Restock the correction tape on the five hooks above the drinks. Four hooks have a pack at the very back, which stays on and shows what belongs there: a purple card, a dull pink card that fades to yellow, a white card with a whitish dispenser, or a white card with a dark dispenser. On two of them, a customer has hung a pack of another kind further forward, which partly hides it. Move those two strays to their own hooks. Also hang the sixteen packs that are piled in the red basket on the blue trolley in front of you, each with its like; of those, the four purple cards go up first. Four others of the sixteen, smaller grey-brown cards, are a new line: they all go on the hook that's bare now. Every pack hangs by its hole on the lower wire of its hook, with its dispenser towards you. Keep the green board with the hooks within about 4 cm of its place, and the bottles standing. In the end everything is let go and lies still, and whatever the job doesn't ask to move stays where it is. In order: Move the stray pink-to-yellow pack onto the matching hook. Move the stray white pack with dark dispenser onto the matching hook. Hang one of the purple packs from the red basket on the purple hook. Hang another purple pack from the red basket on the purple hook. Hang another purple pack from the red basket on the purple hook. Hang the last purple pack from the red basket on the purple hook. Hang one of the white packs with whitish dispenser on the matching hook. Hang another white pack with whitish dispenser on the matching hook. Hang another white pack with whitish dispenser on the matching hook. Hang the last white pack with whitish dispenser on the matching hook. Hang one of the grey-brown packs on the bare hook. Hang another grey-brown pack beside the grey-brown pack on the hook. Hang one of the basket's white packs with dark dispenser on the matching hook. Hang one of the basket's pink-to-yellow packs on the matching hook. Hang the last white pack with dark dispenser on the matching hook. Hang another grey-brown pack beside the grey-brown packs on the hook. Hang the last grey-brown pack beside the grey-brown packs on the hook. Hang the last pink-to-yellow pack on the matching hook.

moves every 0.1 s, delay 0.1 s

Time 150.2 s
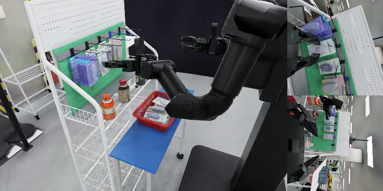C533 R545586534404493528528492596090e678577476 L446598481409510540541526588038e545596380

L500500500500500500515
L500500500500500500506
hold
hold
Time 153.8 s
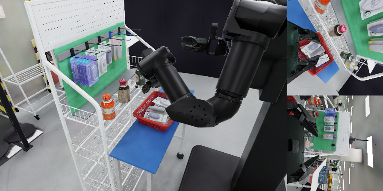C533 R545586534404493528528492596090e678577476 L506634472482580557585484549054e544592368

L525521515487496499500
L524518516489496499500e498507530
L524519514488496499500e492500523
L521520512487496501500
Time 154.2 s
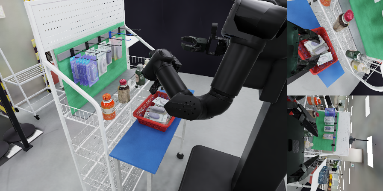C533 R545586534404493528528492596090e678577476 L515641477480589541582492557054e544596382

L524518514489497500500
L514511508494498499500e491496511
L511509506495498499500e486493506
L507509504493498501500
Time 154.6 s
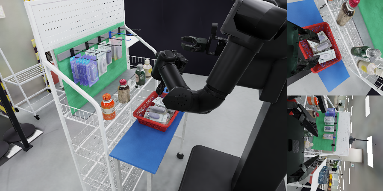C533 R545586534404493528528492596090e678577476 L523647482479593529579499561054e543596390

L513509507494499500500
L508507505495498500500e490495509
L506506503496498500500e482490504
L503505502496499501500
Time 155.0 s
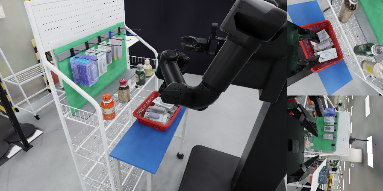C533 R545586534404493528528492596090e678577476 L527650484478595521578503563054e540595394

L505506502497500501500
L504505502497499501500
L504505502497499500500e484489506
L501503501
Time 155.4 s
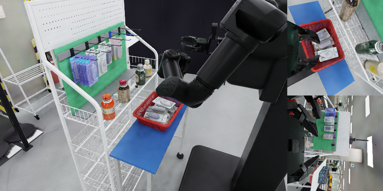C533 R545586534404493528528492596090e678577476 L529652486478596517577506564054e535592396

L499502499
Le496497501
Le496497501
hold
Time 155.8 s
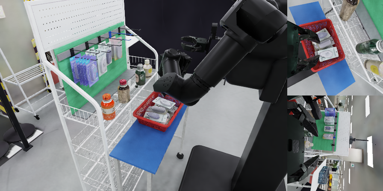C533 R545586534404493528528492596090e678577476 L529652486477596516577507564054e532589397

hold
hold
L500510512498500495500
L500520523496500491500
L496520525496500491500
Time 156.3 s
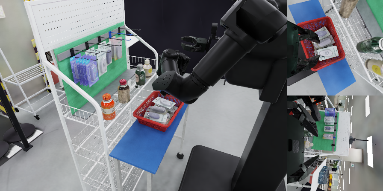C533 R545586534404493528528492596090e678577476 L530655489482597515577504563054e531588401

L495524518497500493500e486482529
L494529515497499494500e488482526
L493526507497500498500
L495521502
